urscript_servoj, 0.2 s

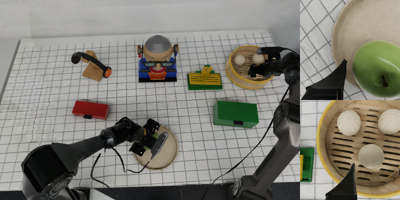R joints -25 126 -103 16 48 -34, 502 -488 81, 44 0 -90, 1 -100 0, 76. L joints -48 100 -55 -9 33 85, 221 19 45, 12 -28 -95, -79 56 -26, 93. Camera 4 3 857, 44 1 -90, -3 -100 -3
servoj([-0.4395, 2.2038, -1.7949, 0.2838, 0.8378, -0.5995]) # right
rq_move(61) # right
servoj([-0.8400, 1.7382, -0.9576, -0.1608, 0.5775, 1.4903]) # left
rq_move(18) # left

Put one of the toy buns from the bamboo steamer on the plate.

servoj([-0.4285, 2.2549, -1.8161, 0.2956, 0.7892, -0.6141]) # right
rq_move(64) # right
rq_move(16) # left
